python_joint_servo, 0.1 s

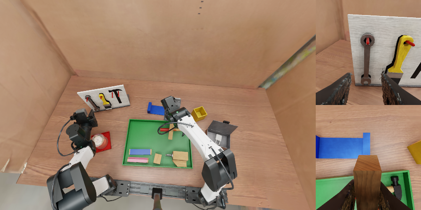R joints 31 109 90 -48 17 30, 412 -61 142, 48 -6 -88, -6 -100 4, 25. L joints 33 81 27 44 16 2, 367 433 179, 94 28 -19, 29 -96 1, 43. Camera 62 10 881, 48 3 -87, 8 -100 1
right.servo_j([0.538, 1.901, 1.574, -0.841, 0.304, 0.530])
right.gripper.move(0.025)
left.servo_j([0.568, 1.410, 0.477, 0.764, 0.281, 0.043])
left.gripper.move(0.043)

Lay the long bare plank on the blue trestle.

right.servo_j([0.540, 1.897, 1.581, -0.838, 0.309, 0.513])
right.gripper.move(0.000)
left.gripper.move(0.044)
